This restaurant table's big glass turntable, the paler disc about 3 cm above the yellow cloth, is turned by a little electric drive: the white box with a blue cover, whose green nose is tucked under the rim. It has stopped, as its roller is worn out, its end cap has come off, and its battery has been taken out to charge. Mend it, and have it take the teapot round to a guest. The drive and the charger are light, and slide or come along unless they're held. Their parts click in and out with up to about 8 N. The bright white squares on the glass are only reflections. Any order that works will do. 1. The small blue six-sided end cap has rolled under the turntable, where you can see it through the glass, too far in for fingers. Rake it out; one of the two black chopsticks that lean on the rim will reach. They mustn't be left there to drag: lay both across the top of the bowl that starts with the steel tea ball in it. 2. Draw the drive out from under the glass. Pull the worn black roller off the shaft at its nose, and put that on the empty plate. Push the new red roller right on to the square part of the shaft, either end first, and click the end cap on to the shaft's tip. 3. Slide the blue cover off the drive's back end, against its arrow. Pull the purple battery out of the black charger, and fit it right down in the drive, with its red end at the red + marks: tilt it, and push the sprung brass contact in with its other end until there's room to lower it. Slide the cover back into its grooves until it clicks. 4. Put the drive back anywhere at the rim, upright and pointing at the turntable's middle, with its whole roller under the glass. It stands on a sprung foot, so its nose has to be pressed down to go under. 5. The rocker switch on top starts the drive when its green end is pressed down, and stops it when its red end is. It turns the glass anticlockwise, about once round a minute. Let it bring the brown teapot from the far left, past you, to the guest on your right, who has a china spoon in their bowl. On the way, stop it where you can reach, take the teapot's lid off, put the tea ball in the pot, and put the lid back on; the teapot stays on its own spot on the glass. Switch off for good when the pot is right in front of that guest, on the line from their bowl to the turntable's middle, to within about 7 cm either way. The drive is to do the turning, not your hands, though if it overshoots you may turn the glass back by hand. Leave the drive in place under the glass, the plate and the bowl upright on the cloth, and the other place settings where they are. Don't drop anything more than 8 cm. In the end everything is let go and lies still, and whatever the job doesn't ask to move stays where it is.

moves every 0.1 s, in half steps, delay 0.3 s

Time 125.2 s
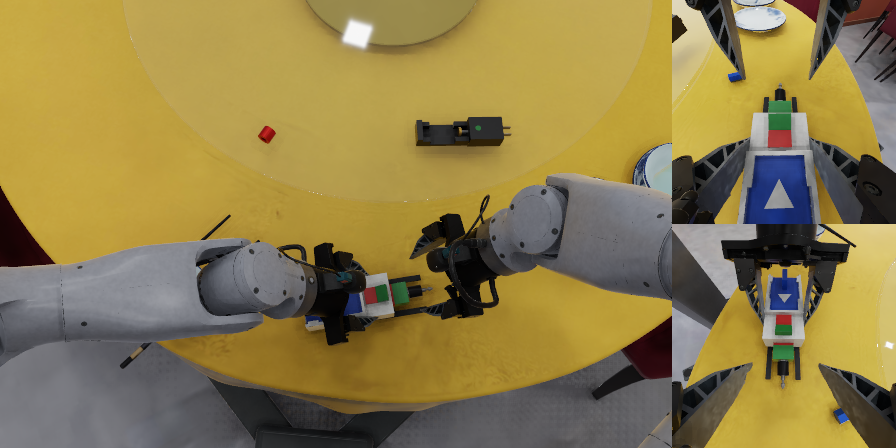C571 R530718299447585493486500599076e581597267 L513727296564576510515500401062e402646274

hold
hold
hold
hold
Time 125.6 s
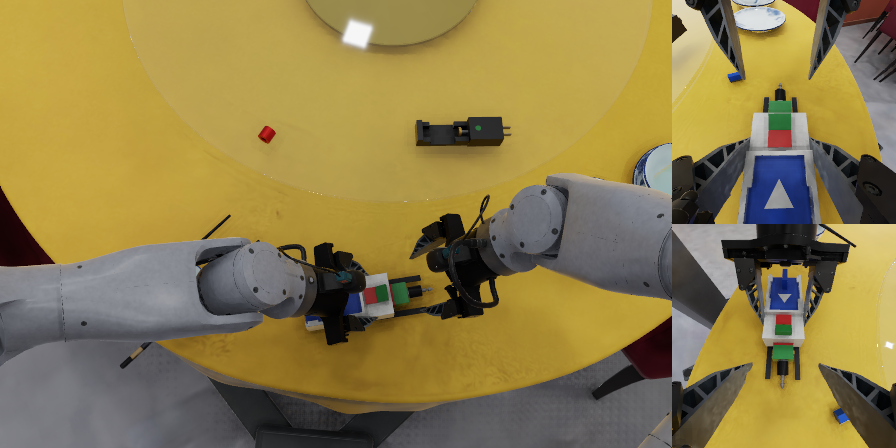C571 R530718299447585493486500599076e581598267 L513727296564576509515500401062e402646274

R500508500500500500460
R500516498500500500460
R500520498500500500471
R498518500500500500491
R498518502
R498516500
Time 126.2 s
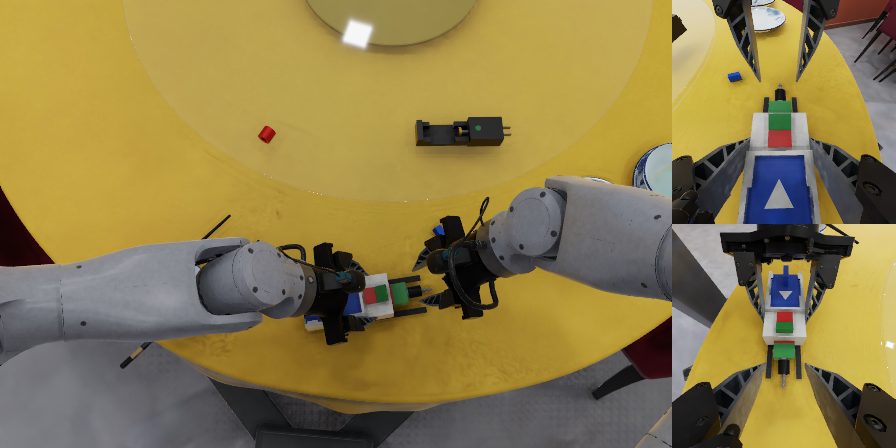C571 R530719298447585492486500599040e581599267 L513727296564576509515500401062e402646274

R498514500
R498512500
R498512502
R498512500
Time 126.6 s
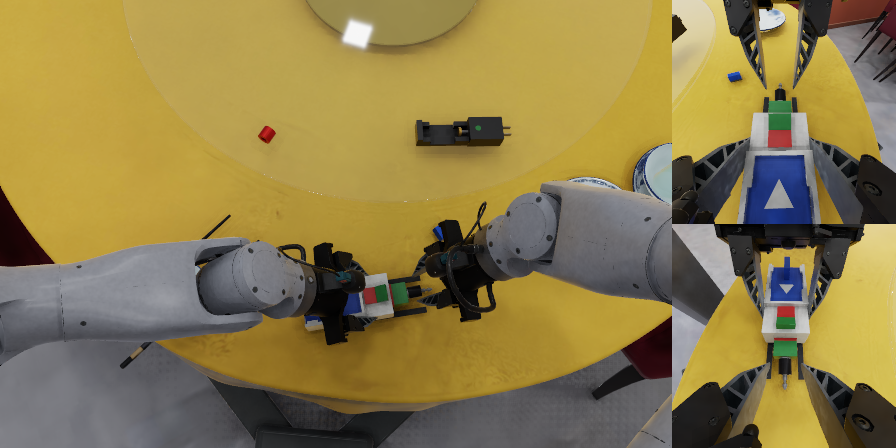C571 R530723298447585492486500599035e580601268 L513727296564576509515500401062e402646274

R498510502
R498508502
R498508502
R498508500
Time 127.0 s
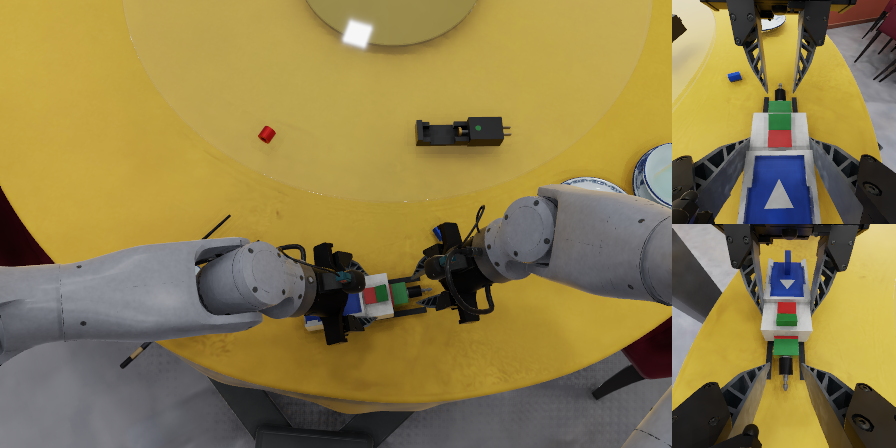C571 R530725298447585492486500599035e579602269 L513727296564576509515500401062e402646274

R498510500500500498500
R498510502
R498508502
R498508502
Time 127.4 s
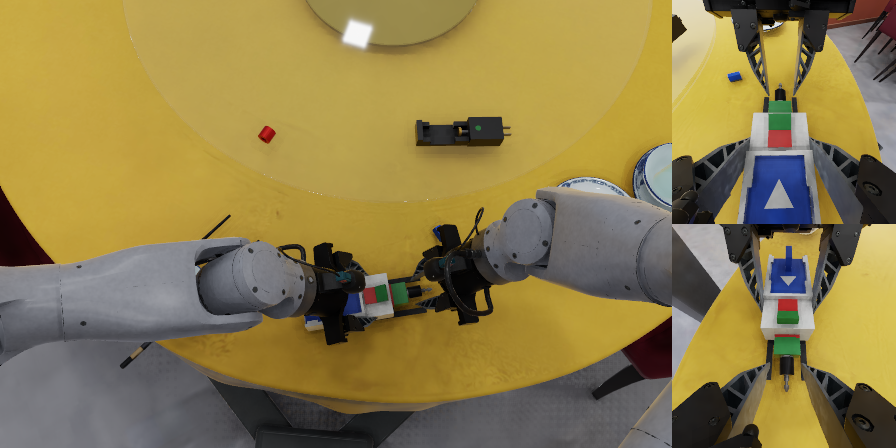C571 R530726298448585492486501599035e579603269 L513727296564576509515500401062e402646274

R498510502
R498510502
R498506502
R498502502
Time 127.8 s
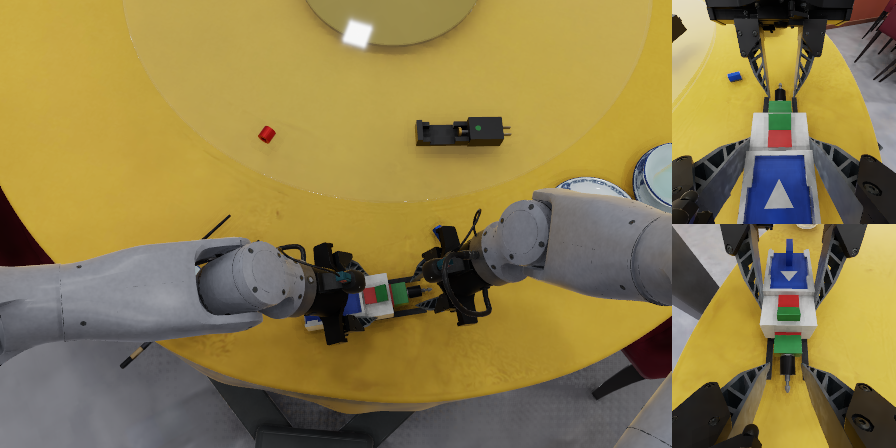C571 R530728298448585492486501599035e579604270 L513727296564576509515500401062e402646274

R498502502
R498502502
hold
hold
hold
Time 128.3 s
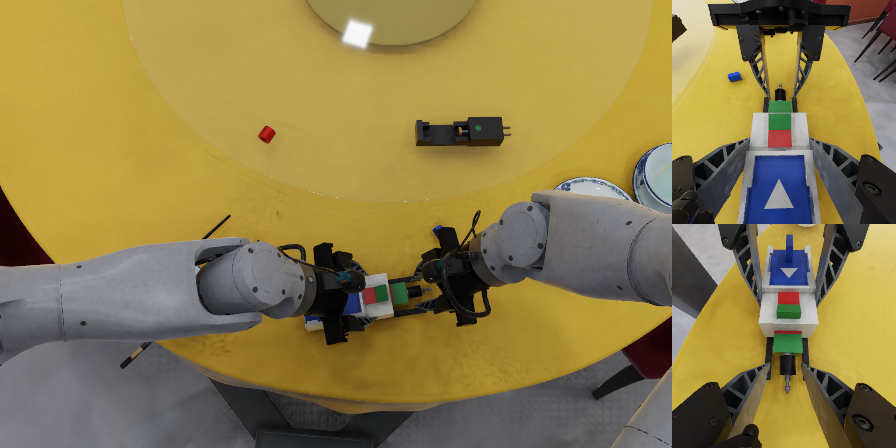C571 R530729298448585492486501599035e578605270 L513727296564576509515500401062e402646274

R500500502500500500473
R500500502500500500473
R500500500500500500485
R500500498498500500492
R500500498498500500492
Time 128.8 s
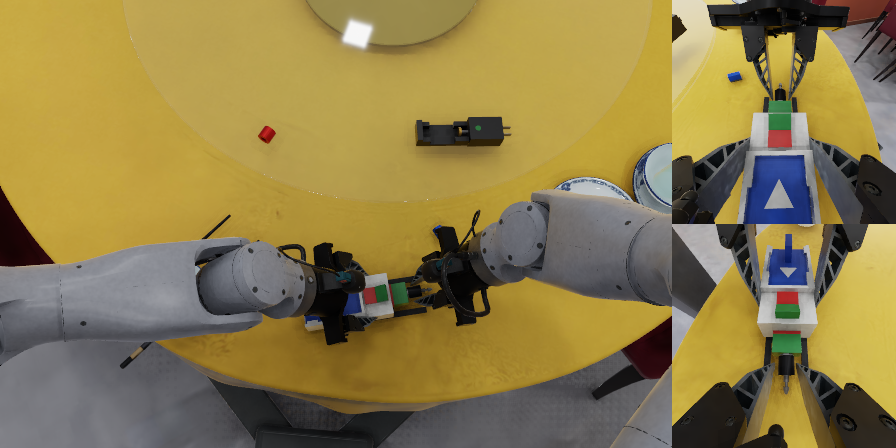C571 R530729298448585492486500599020e578605270 L513727296564576509515500401062e402646274

R500500498500500500492
R506500499
R510498501
R516498502
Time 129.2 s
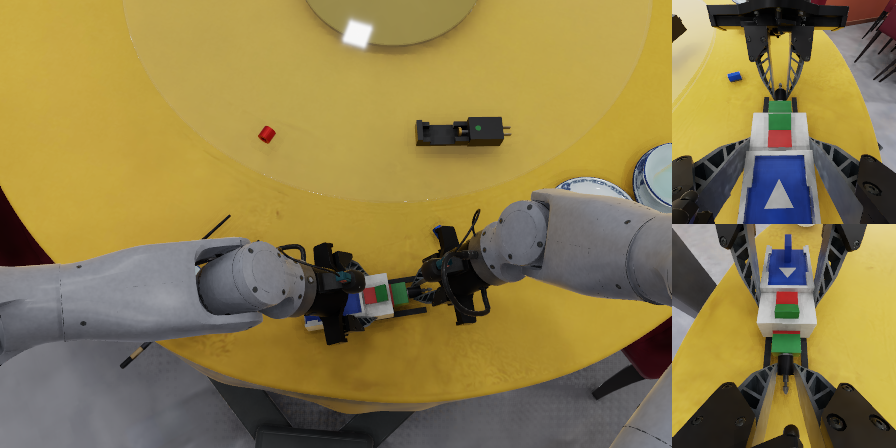C571 R530729298448585492486501599017e578606270 L513727296564576509515500401062e402646274

R520500501
R529500504
R531498506
R529498504
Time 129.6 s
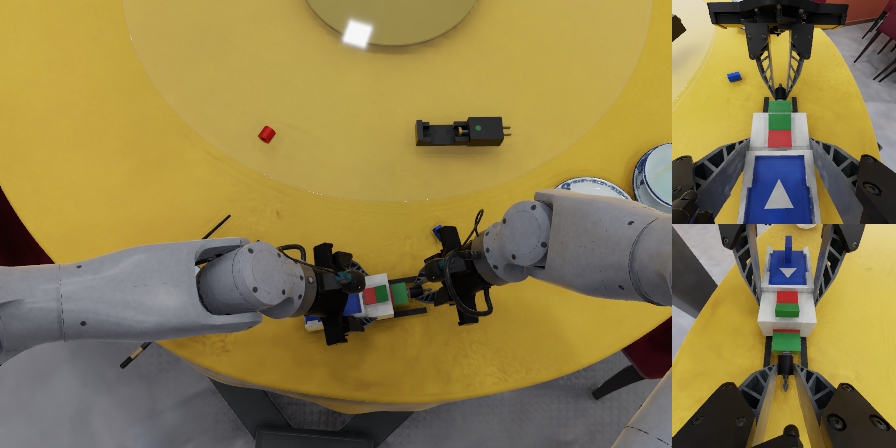C571 R531729298448585492486501599017e579605270 L513727296564576509514500401062e402646274

R527498504
R525498505
R523498505
R521498505
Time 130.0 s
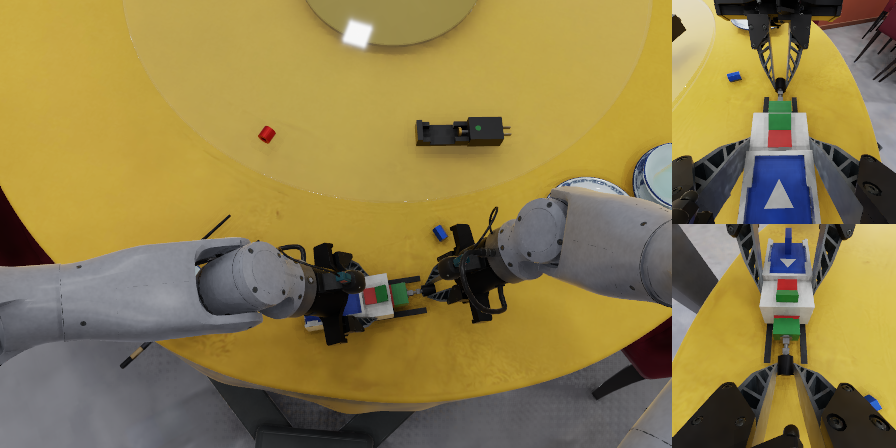C571 R536728299448585492486501599017e580605269 L513727296564576509514500401062e402646274

R515498504
R512488502
R512478502
R510478503
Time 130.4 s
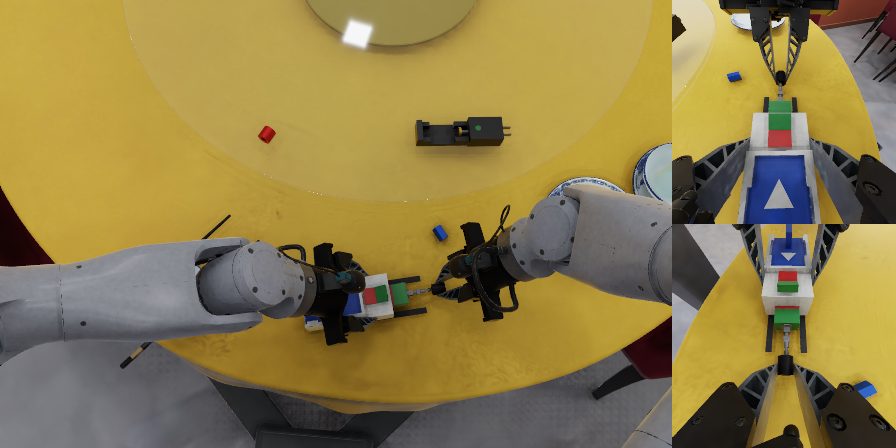C571 R539728299448585492486501599017e581605268 L513727296564576509514500401062e402646274

R510478503
R512474502
R510478503
R505488503
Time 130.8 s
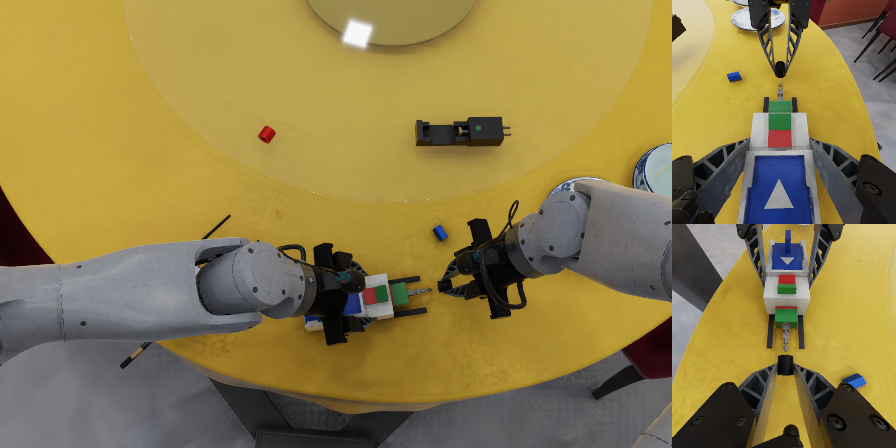C571 R541725299448585492486501599017e582603267 L513727296564576509514500401062e402646274

hold
hold
hold
R512502512500508500490e505506495
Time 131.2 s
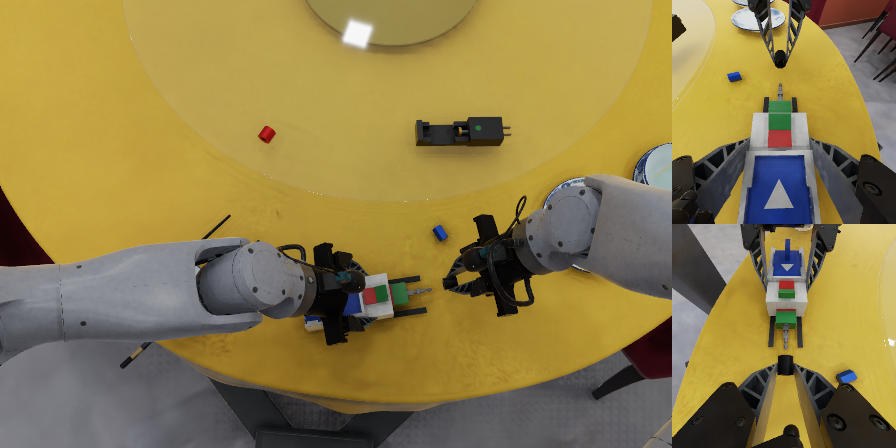C571 R542722300448585492486501599017e583601265 L513727296564576509515500401062e402646274

R539506545502528500490e516518486
R580512582504554497490e528532472
R627514598502576498490e539542458
R670510591502588500490e543546448
R701504569500592500490e542544442
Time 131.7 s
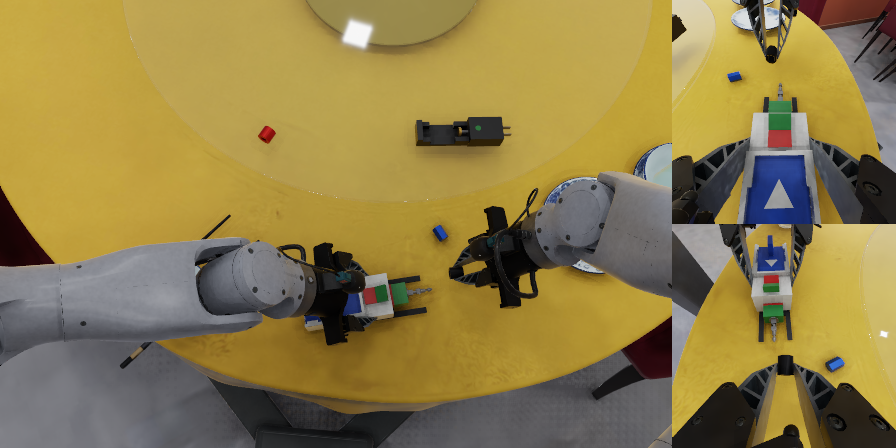C571 R547722306448585500500500600017e585603263 L513727296564576509515500401062e402646274

R705498540500584500490e538538442
R678494516500568502490e530528451
R617494500500544502490e518518467
R554498495500518500490e508506485
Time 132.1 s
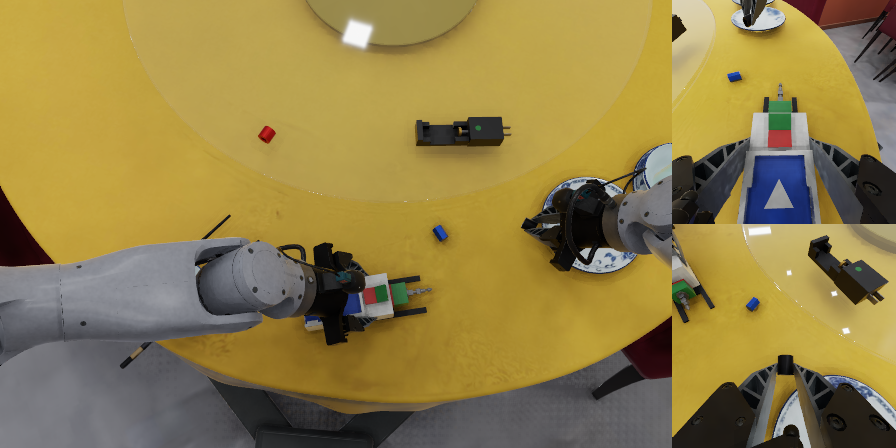C571 R580722323457585530556500583017e593611254 L513727296564576509515500401062e402646274

R512500498
hold
hold
hold
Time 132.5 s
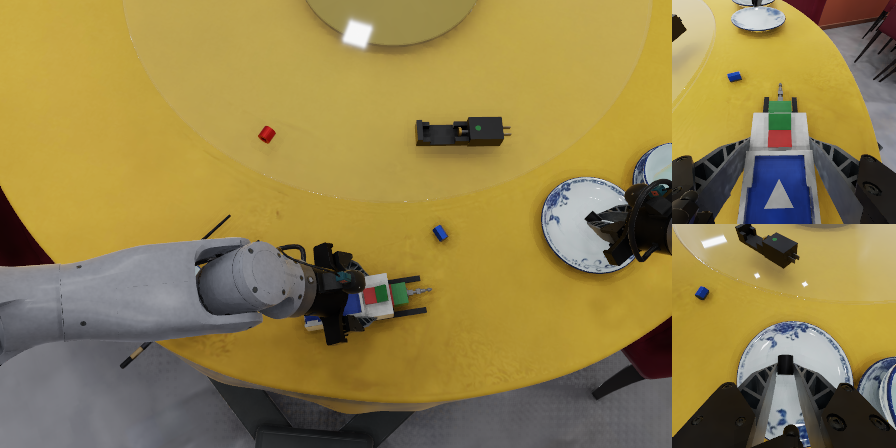C571 R599721324465584540576500565017e596614249 L513727296564576509515500401062e402646274

R504518499e493514509
R506552497e481542523
R501566494e477550523
R497544490e486532512
R497516496
hold
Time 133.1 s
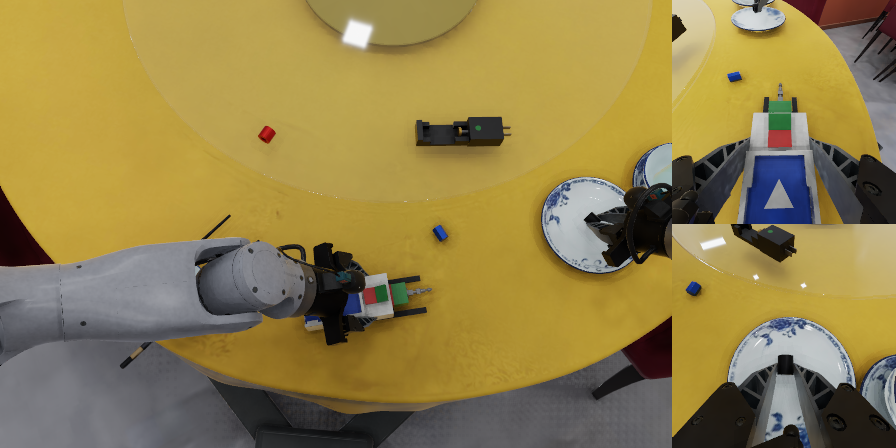C571 R600727325465584542576500565017e594618251 L513727296564576509515500401062e402646274

hold
hold
hold
R498498500500500500516
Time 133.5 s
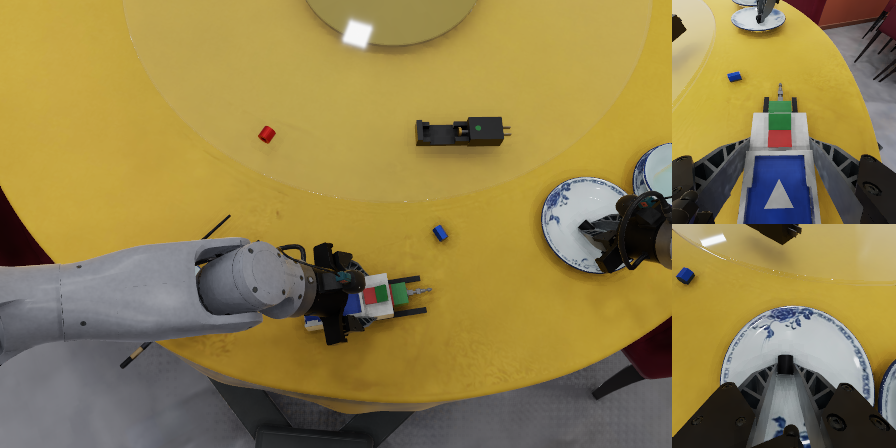C571 R600730324465585540576500565017e593621252 L513727296564576509515500401062e402646274

R500498500500500500516
R500500500500500500512
hold
hold
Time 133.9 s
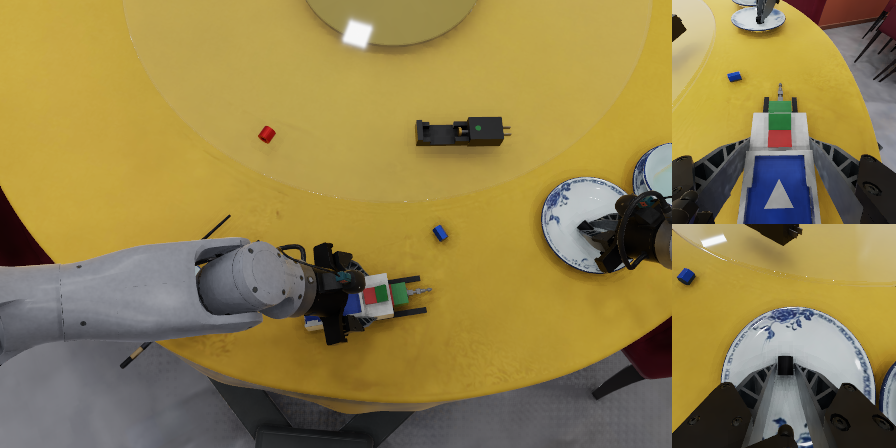C571 R600730324465584540576500565024e593621252 L513727296564576509515500401062e402646274

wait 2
R500488500
R500476500
R502476502
R502476502
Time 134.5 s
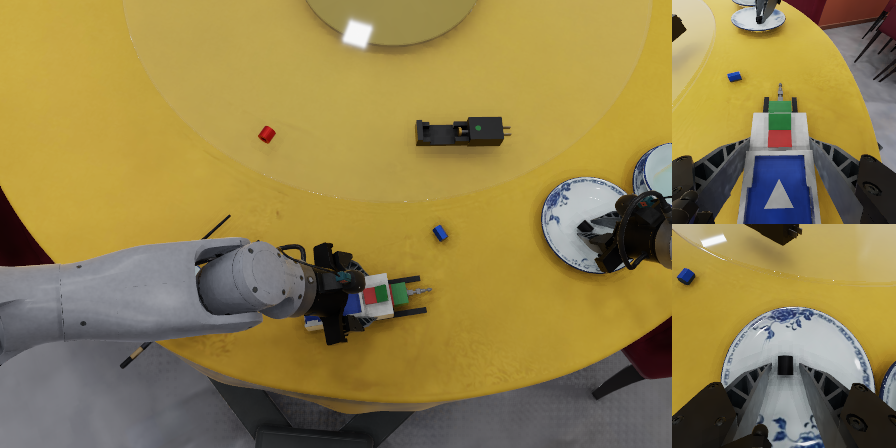C571 R600730324465585540576500565031e593621252 L513727296564576509515500401062e402646274

R502474500
R502476502
R503474504
R500472502
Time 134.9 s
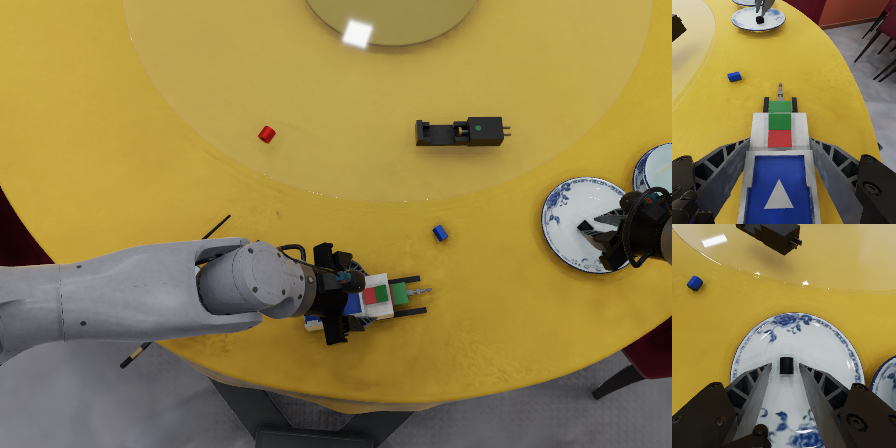C571 R600726324465585540576501565031e595617250 L513727296564576509515500401062e402646274

R500478502
R500488502
hold
hold
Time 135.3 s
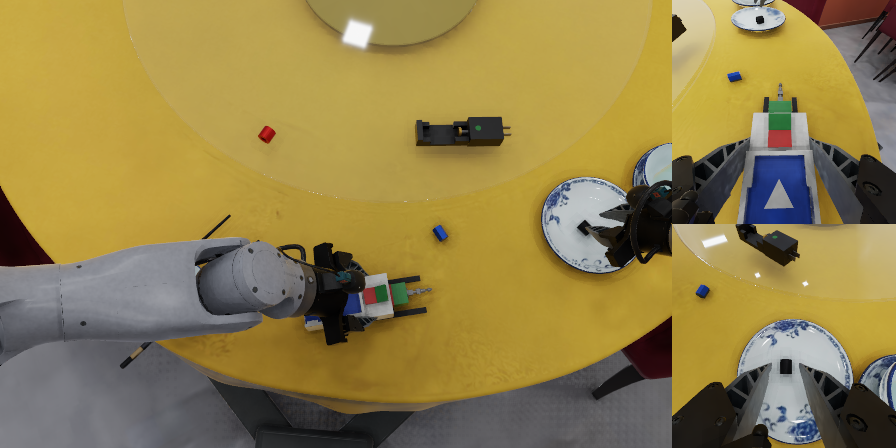C571 R600721324465585540576500565031e596614248 L513727296564576509515500401062e402646274

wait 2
R499500508502502500500e500500502
R490494530506504499500e495502509
R474488562512504498500e489504520
R454480593518506500500e482508531
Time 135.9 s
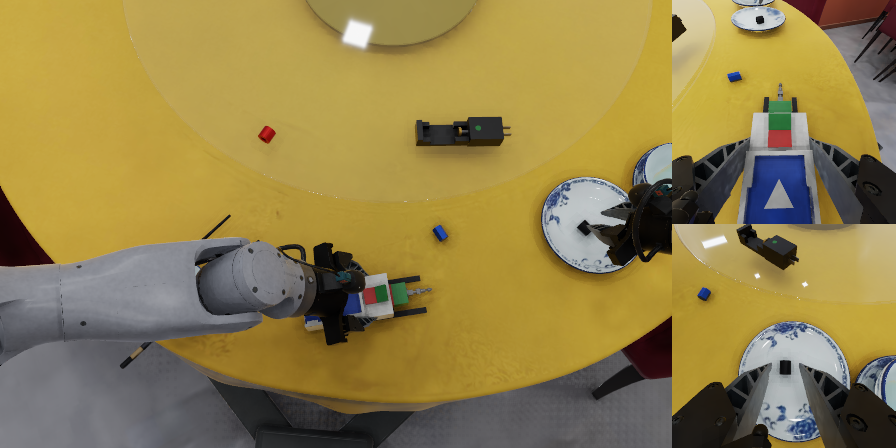C571 R600720324465584541576500565031e596613248 L513727296564576509515500401062e402646274

R440472617524510501500e475512538
R426466633527512504500e470514545
R409460644529514506500e461518552
R393456648531518508500e453522555
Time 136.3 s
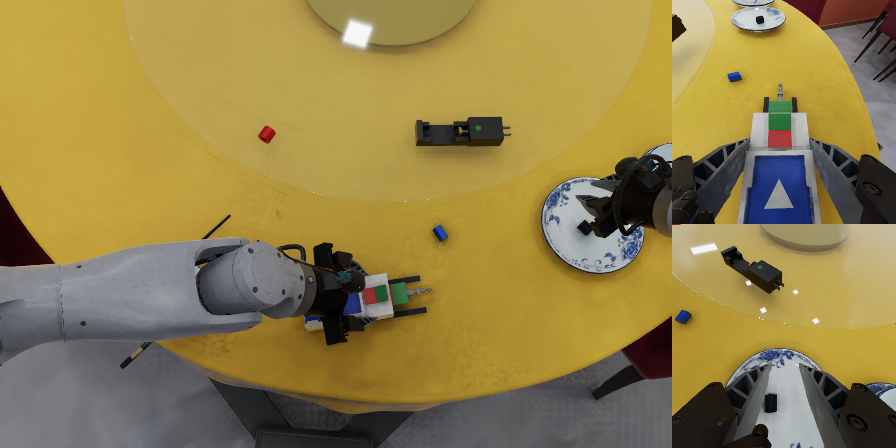C571 R595717339469580551579493560031e594614252 L513727296564576509515500401062e402646274

R377452644530522514500e447524556
R365452634527526518500e441528555
R359454621521530521500e435532553
R353462601518532526500e428534550
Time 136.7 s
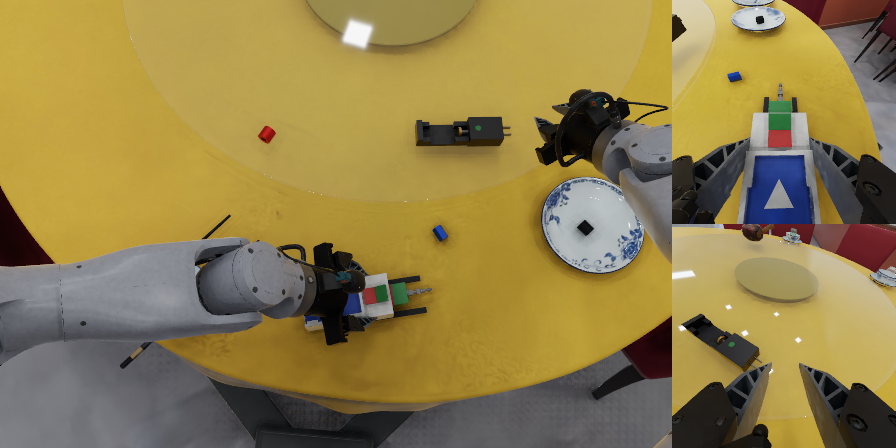C571 R578707368474565572588484546031e586618261 L513727296564576509515500401062e402646274

R348472582512534529500e422536547
R346488556502534532500e417538542
R345502534494534533500e414538536
R348518509489536534500e411538529
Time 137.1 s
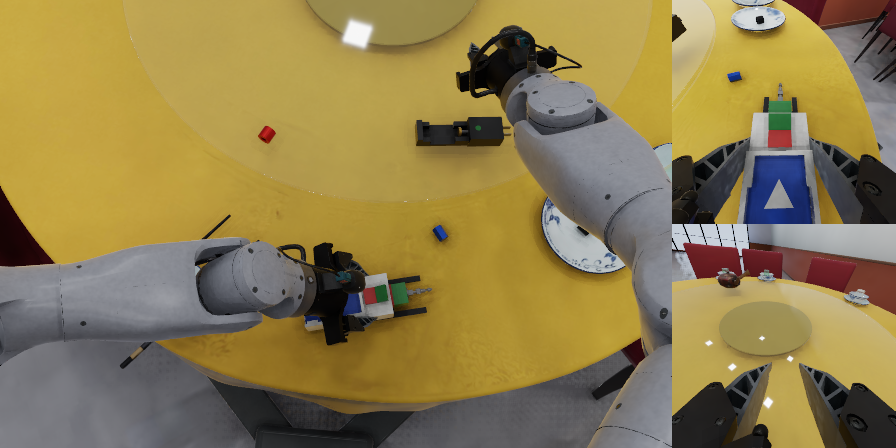C571 R554698391486550586598493520031e573623271 L513727296564576509515500401062e402646274

R344532485480534533500e410536523
R343542463472530532500e413534516
R347546445468528531500e417532510
R353550430466524529500e422528503
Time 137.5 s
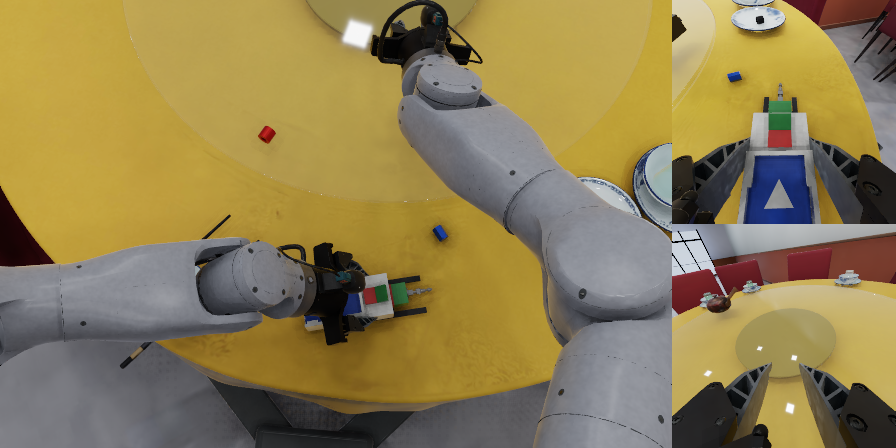C571 R527698397499552585598516492031e557630278 L513727296564576509515500401062e402646274

R357548417463518527500e427526500
R371542411463516523500e433522495
R383536411464512519500e439518494
R396530418468508517500e447514493
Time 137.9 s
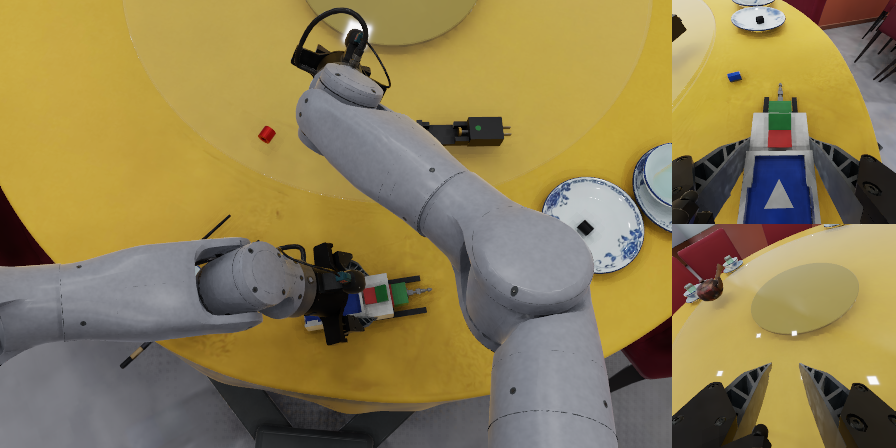C571 R499707386503571571589530466031e541636280 L513727296564576509515500401062e402646274

R415520429472506514500e457510494
R438514446479504509500e467508494
R463508469489502506500e481506497
R484506486e492504497
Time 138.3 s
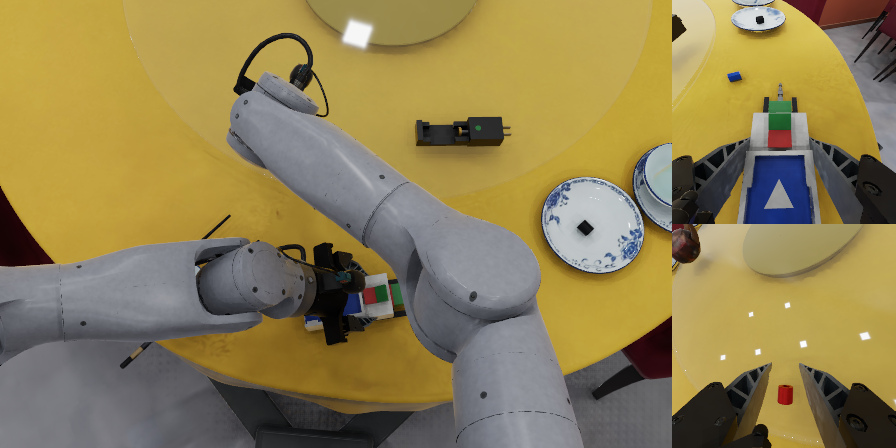C571 R479714369499586552582530451031e531639279 L513727296564576509515500401062e402646274

R495502495
R497502496
hold
hold
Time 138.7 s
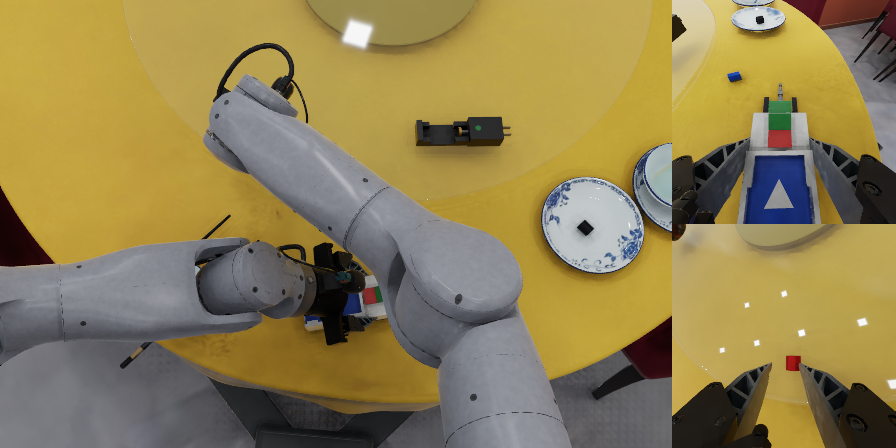C571 R472715364497589545580529448031e527640278 L513727296564576509515500401062e402646274

hold
R500518502e490504497
R500552502e470512490
R504562499e466516487
R501538494e479510491
R497512496
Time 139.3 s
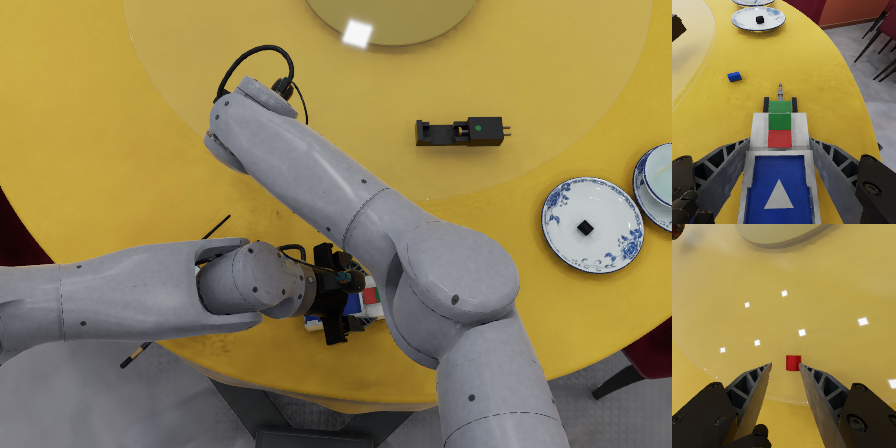C571 R472718364496589546580530448031e526640278 L513727296564576509515500401062e402646274

hold
hold
hold
R500500500500498500479
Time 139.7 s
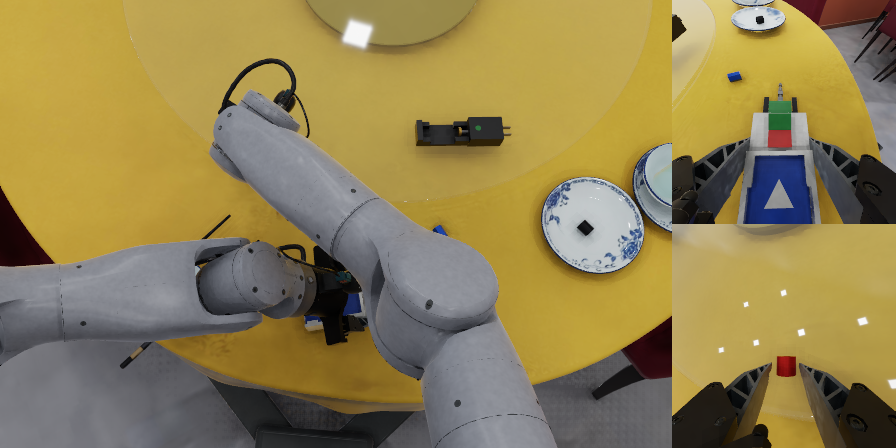C571 R473724363497589545580529448031e523642277 L513727296564576509515500401062e402646274

R500500500500498500479
R500500502500500500488
R500500502500500500489
R500500500500500500489
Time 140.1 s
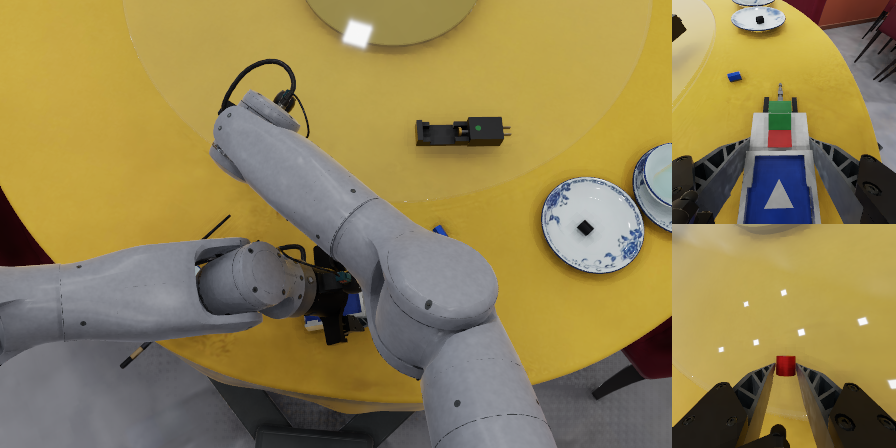C571 R472724363496589545580529448022e523642277 L513727296564576509515500401062e402646274

R502500500500500500489
R502488500
R500476500
R498472502
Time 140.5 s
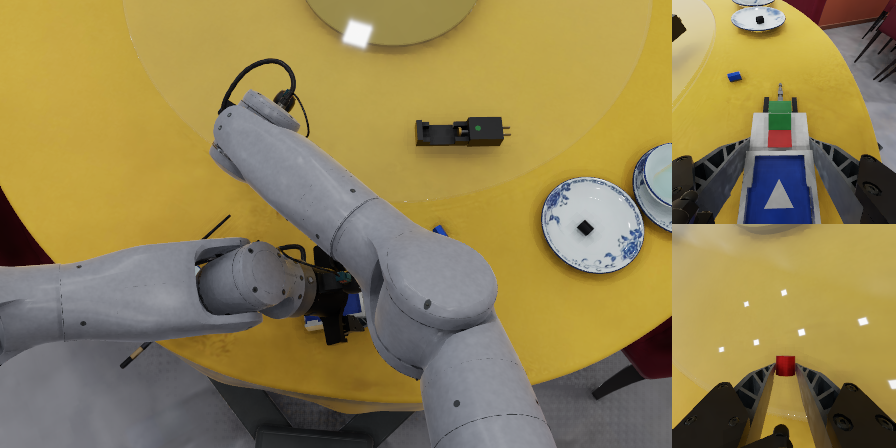C571 R472724364496589545580530449021e523642277 L513727296564576509515500401062e402646274

R501472504
R503470504
R501472504
R501472504
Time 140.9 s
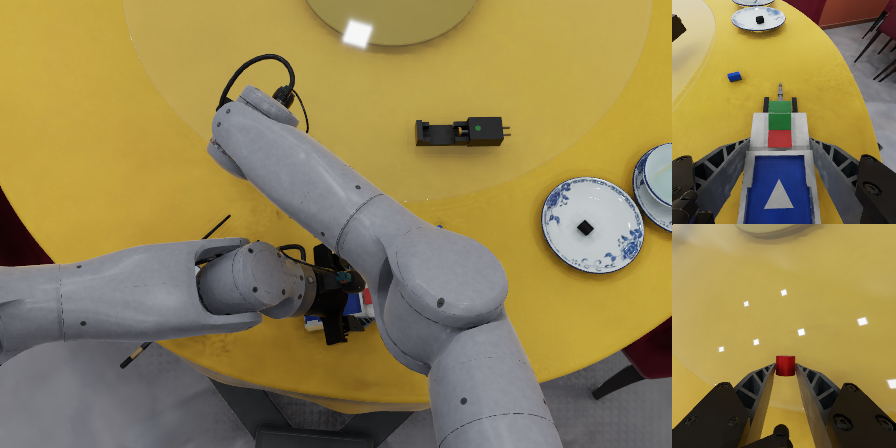C571 R472721363496589545581529449021e525641277 L513727296564576509515500401062e402646274

R500470502
R501472504
R501482504
R500492502
